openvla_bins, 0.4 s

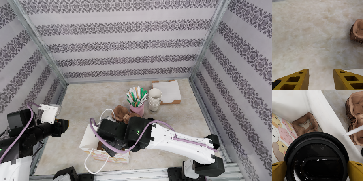R -88 213 556, -36 35 87, 61 -61 50, 74. L -350 149 601, 10 -9 99, 99 8 -9, 30. Camera 849, -2 -63 -77

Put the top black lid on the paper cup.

128 128 130 128 128 128 199 128 128 128 128 128 128 84
